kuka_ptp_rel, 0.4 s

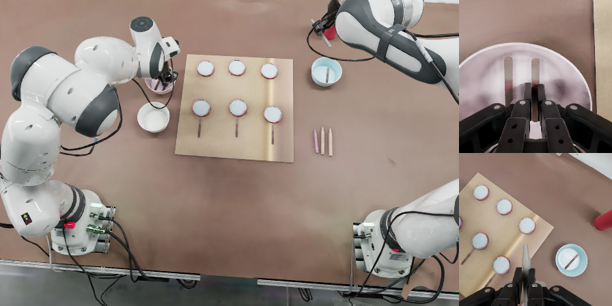R joints 38 -6 -10 -116 3 127 -13, 522 -229 381, 22 18 -96, 63 -77 0, 10. L joints -57 34 31 -122 -34 148 10, 521 295 16, 1 -3 -100, -19 -98 2, 7. Camera -150 0 1206, 31 2 -95, 7 -100 1

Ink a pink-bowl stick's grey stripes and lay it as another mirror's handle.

R: GRIP(0.0)
L: PTP_REL {A1 -3.67, A2 -4.82, A3 4.62, A4 -1.13, A5 3.96, A6 -3.66, A7 -2.65}
L: GRIP(0.0)
